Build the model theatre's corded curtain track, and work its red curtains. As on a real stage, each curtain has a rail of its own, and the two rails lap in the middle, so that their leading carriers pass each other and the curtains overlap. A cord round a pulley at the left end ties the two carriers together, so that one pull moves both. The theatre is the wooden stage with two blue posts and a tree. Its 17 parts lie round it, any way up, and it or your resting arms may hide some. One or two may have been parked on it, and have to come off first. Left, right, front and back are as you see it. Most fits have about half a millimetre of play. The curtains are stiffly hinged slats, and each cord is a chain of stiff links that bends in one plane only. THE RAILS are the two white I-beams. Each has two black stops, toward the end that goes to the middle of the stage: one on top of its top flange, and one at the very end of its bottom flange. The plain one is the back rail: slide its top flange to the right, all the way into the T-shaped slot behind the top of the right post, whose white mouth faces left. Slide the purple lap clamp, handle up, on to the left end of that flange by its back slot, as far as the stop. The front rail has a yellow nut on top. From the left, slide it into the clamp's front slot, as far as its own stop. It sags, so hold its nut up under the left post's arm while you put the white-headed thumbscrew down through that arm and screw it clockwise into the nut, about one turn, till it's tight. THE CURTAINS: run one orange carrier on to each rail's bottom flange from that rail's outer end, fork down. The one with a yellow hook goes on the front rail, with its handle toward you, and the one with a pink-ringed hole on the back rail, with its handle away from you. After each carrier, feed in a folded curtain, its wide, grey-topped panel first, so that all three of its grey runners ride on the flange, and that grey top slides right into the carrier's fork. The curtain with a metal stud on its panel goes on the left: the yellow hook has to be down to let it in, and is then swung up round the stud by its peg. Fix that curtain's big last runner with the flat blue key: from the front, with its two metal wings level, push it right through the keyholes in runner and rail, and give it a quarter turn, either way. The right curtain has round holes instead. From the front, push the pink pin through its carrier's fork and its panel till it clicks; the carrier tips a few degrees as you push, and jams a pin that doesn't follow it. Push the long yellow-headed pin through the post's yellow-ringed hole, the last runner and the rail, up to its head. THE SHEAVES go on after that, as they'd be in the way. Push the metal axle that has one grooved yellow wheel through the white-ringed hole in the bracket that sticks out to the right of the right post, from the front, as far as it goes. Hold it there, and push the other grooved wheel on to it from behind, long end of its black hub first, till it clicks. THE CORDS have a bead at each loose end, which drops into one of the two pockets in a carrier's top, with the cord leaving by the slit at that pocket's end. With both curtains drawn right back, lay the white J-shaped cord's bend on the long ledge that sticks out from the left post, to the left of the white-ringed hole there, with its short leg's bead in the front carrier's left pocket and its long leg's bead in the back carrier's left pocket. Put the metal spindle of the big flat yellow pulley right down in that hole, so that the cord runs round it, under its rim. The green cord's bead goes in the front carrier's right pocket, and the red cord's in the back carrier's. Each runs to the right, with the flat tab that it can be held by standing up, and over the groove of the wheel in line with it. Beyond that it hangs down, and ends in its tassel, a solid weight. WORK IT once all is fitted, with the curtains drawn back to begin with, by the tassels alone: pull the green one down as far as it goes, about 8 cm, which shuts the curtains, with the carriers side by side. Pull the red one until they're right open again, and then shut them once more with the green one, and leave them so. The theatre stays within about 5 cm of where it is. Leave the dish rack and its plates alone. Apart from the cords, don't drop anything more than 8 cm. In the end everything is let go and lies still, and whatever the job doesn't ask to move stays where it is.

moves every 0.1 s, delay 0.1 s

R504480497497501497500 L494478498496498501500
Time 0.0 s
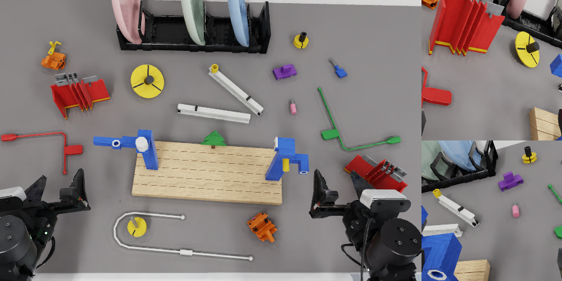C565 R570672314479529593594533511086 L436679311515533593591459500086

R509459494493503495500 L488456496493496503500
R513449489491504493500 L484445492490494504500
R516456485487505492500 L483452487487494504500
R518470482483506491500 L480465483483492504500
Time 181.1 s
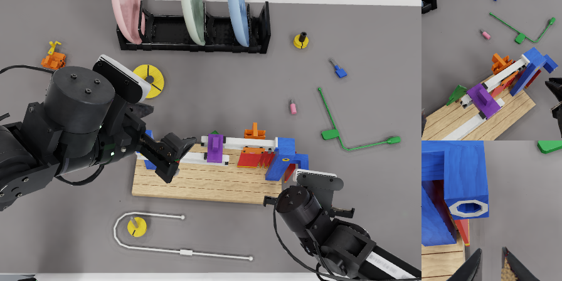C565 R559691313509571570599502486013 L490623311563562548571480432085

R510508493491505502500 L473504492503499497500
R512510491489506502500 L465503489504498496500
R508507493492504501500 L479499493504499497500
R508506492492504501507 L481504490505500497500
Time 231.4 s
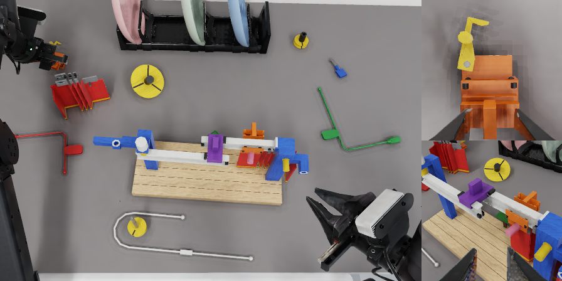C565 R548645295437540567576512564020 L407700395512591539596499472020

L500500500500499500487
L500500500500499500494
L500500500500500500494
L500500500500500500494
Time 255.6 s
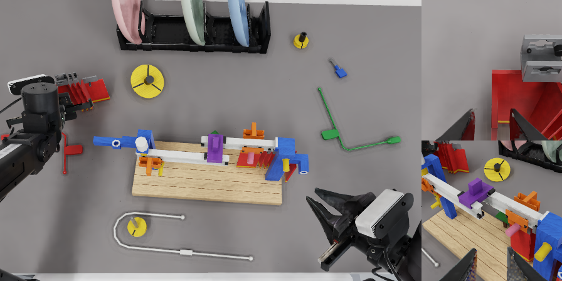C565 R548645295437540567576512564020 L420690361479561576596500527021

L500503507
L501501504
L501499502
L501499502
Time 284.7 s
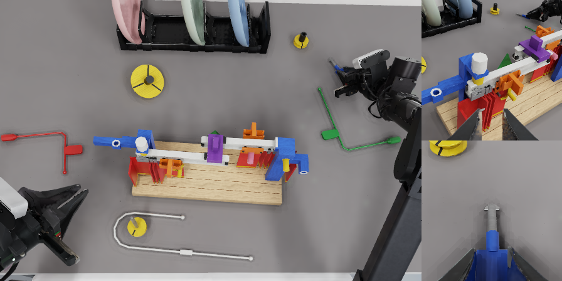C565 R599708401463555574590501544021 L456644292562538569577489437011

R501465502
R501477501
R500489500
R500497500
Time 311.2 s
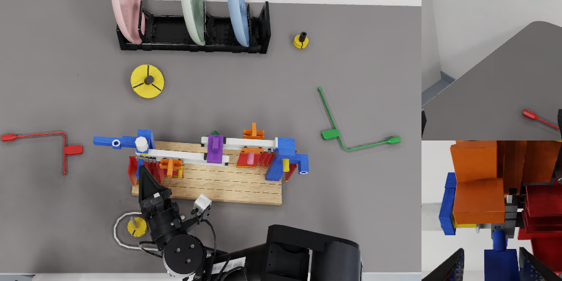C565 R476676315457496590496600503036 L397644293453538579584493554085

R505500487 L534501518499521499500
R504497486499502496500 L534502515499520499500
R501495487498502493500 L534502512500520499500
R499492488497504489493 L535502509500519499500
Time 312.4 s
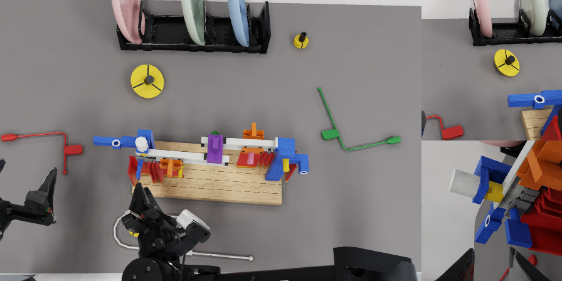C565 R478669304469518593540592496023 L436644301527538589596490475085

R506512505501502479500 L508502498499505500500
R507513506500501479500 L499502500
R508513507500501478500
R509511506500501479500 L502501499
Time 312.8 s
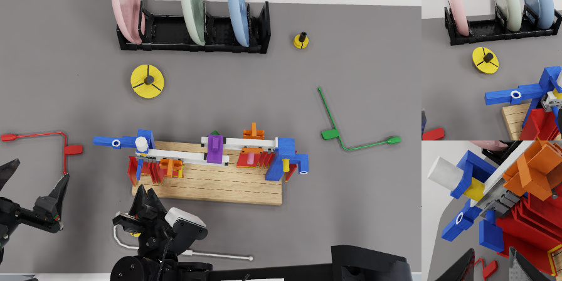C565 R480673305474525593562578496023 L440644300533538586594490468085

R509511505500500479500 L501501499
R509510505500500481500
R509509505500500482500
R509508505500500482500
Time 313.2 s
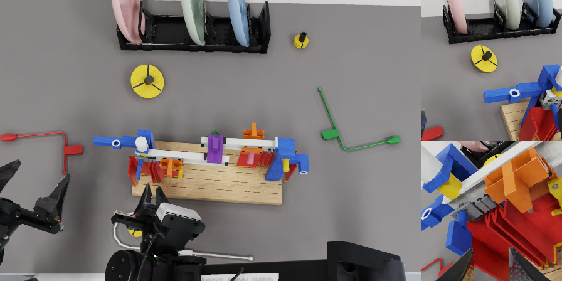C565 R483677307481532593579561495023 L440644300534539586594490468085

R509507505500500482500
R509506504500500483500
R510505504499500484500
R510504504499500485500
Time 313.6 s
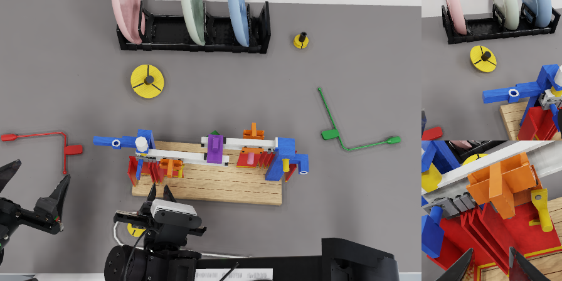C565 R486679309488536592590543495023 L440644300534539586594490467085

R510504504499500485500
R509504503500500485500
R509503503499500485500
R510502503500500486500
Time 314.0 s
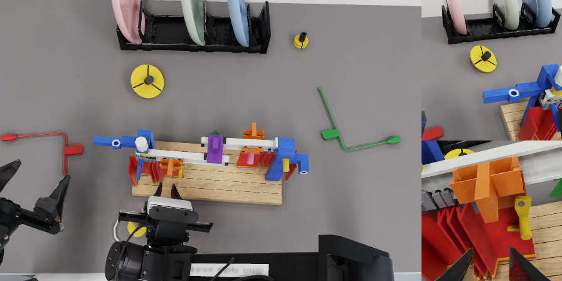C565 R489681310494540591597525495023 L440644300534539586594490467085

R510501503500500488500
R507500503500500491500
R506499503500500491500
R507499502500500490500
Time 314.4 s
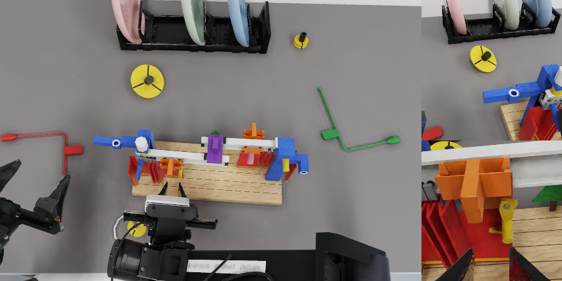C565 R492682311499542591599512495023 L440644300534539586594490467085

R508500502500500489500
R506499502500500493500
R503498502501500497500
R500497501
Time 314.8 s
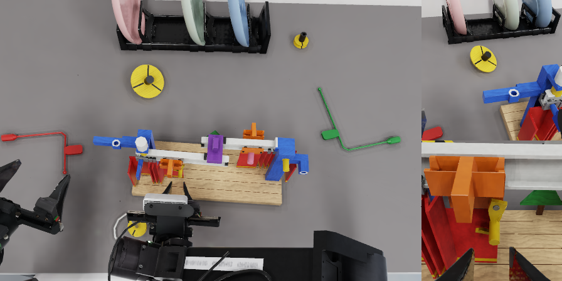C565 R494683311503543590600501496023 L440644300534539586594490467085

R500497501
R501498501
R500498501
R501498501
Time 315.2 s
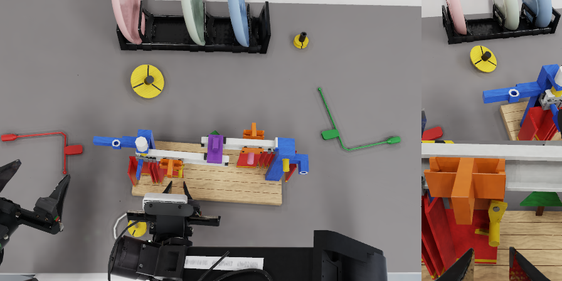C565 R494683311503543590600501496023 L440644300534539586594490467085

R501498501
R501498501
hold
hold
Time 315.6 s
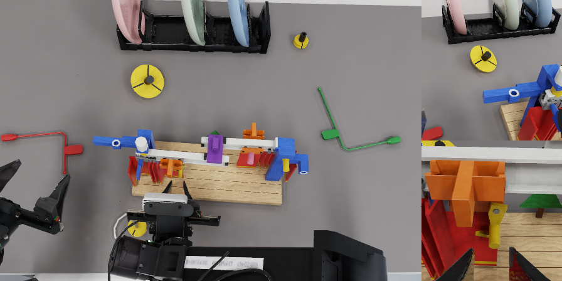C565 R494682311503542591600501496023 L440644300534539586594490467085

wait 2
R501503506
R502505512
R501507516501501500500
R499508516
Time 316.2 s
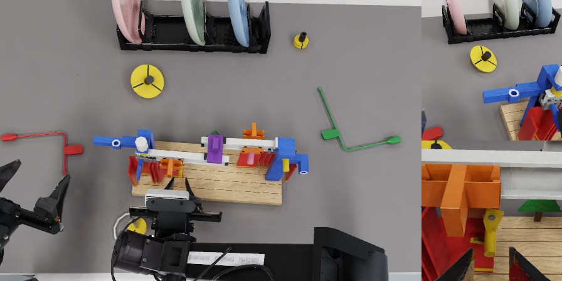C565 R495683314504541591600501495023 L440644300534539586594490467085

R496506510500500500491
R492503503499499500491
R490501500499499500495
R489499499
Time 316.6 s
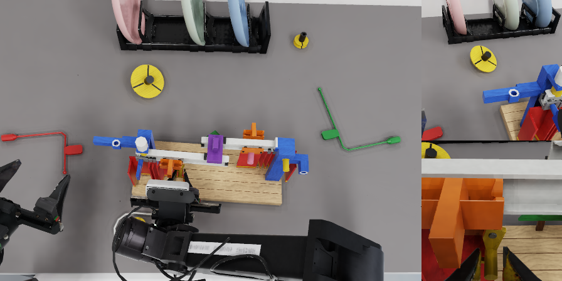C565 R494684319506540591600501493015 L440644300534539586594490467085

R490500499
R491499499
R493500499
R492499499
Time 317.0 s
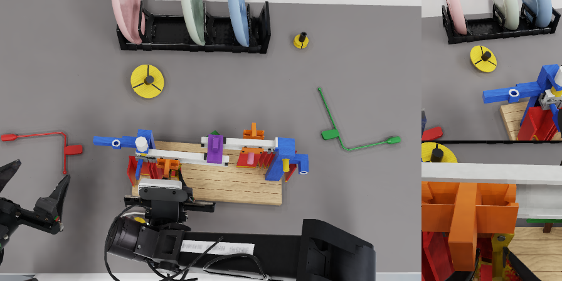C565 R492684319506541591600499494015 L440644300534539586594490467085

R490499499
R489498499
R489498499
R492499499
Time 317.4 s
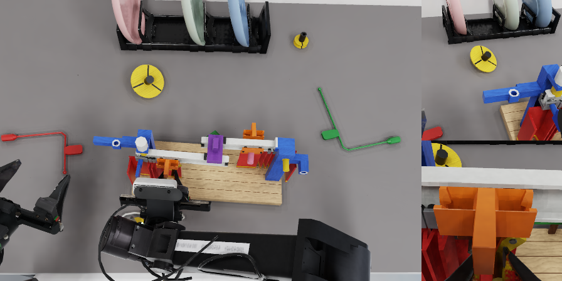C565 R490683319506540591600499494015 L440644300534539586594490467085

R494501499
R495501499
R495501499
R495501498
R495501499
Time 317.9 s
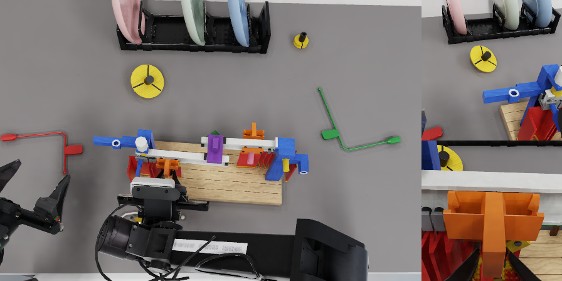C565 R489682319506540591600499494015 L440644300534539586594490467085

R495501499
R496502499
R497502499
R497502499
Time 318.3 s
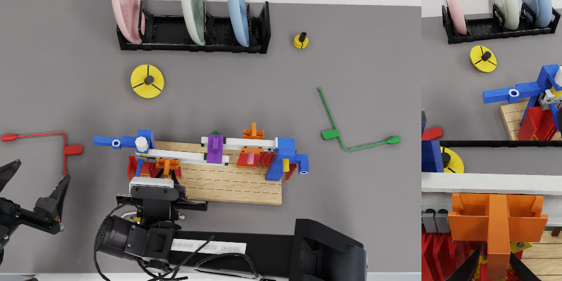C565 R489682319506540591600499494015 L440644300534539586594490467085

R497502499
R498502499
R498501499
R498501499
R498502499
R498502499
R498501499
R499501499
R499501499
R499502499
R499502499
hold
R501502499
R503503499
R503504499
R504505499
R503505499
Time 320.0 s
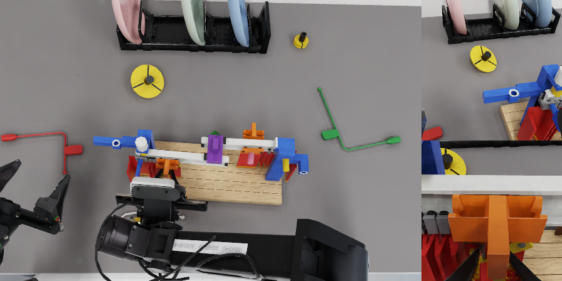C565 R488682319505540592600502494015 L440644300534539586594490467085

R502505499
R501504499
R500504499
R499503499
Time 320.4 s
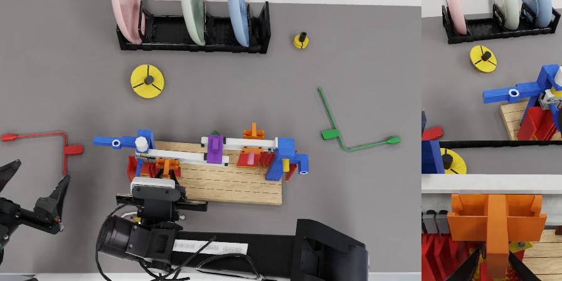C565 R488682319505540592600502494015 L440644300534539586594490467085

R498502499
R497502499
R496501499
R496501499
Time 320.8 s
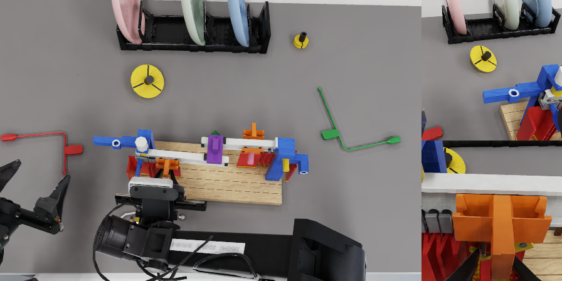C565 R488682319506540591600500493015 L440644300534539586594490467085

R496501499
R497502499
R497502499
R497501499
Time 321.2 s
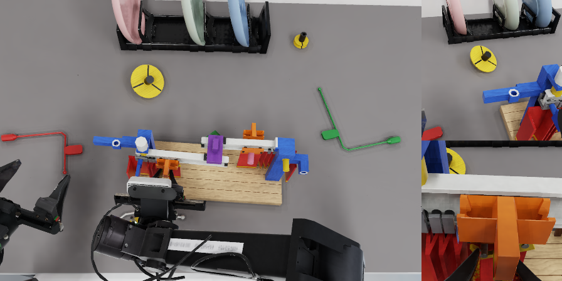C565 R488682319506540591600499493015 L440644300534539586594490467085

R497501499
R497502499
R497502499
R497502499
R497502499
R497501499
R497502499
R497502499
R497501499
R497502499
R500502499
R502501499
R504502499
R507502498
R507502499
R507502499
